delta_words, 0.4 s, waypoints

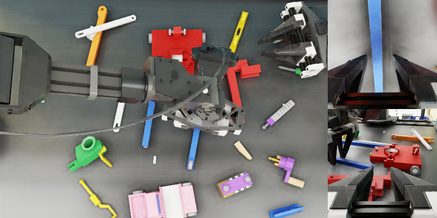R 199 704 332, -98 -3 -20, -20 0 98, 23. L 65 765 183, 0 100 -1, 98 0 -20, 33. Camera 780, -1 96 27, 100 1 0

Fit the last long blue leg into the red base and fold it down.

R right 0 tipaway 0 open 1 L left 2 down 2 tipaway 0 open 1
